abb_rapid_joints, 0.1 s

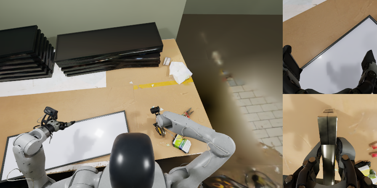R joints -131 46 137 -119 39 39 52, 369 -174 54, 15 6 -99, 32 -95 -1, 26. L joints 111 -32 -161 -117 -8 -18 -82, 349 448 258, 75 -32 -58, -38 -92 2, 121. Camera 80 -44 1129, 46 1 -89, 2 -100 0
T_ROB_R: MoveAbsJ [-130.6,46.5,137.3,-118.6,39.0,39.3,52.0], vmax, fine, tool0;
T_ROB_R: g_MoveTo 26.4;
T_ROB_L: MoveAbsJ [110.6,-31.6,-160.9,-117.0,-8.3,-18.2,-81.6], vmax, fine, tool0;
T_ROB_L: g_MoveTo 120.6;

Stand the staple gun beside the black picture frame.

T_ROB_R: MoveAbsJ [-127.8,47.0,137.1,-118.4,39.8,38.9,53.0], vmax, fine, tool0;
T_ROB_R: g_MoveTo 0.0;
